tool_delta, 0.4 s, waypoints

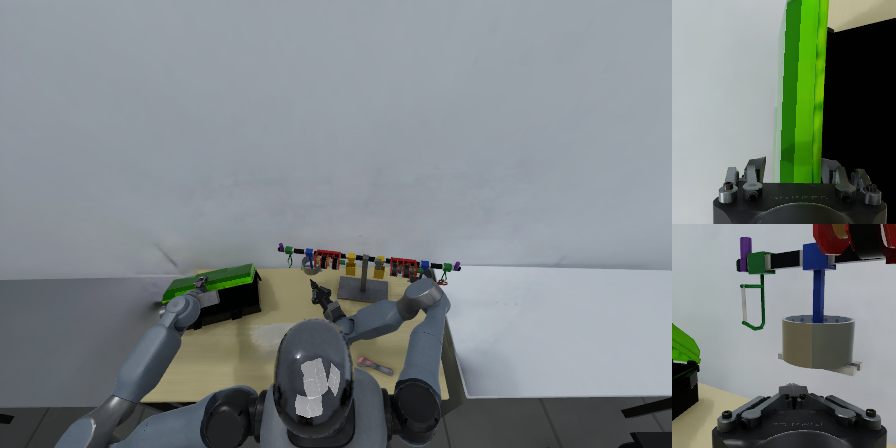R -147 1101 664, -51 14 85, 85 0 52, 0. L -561 1017 602, -19 68 71, 18 74 -65, 56. Camera 1242, -2 74 68, 100 3 0

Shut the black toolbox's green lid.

R500499499500500501500 L504544497523501501501
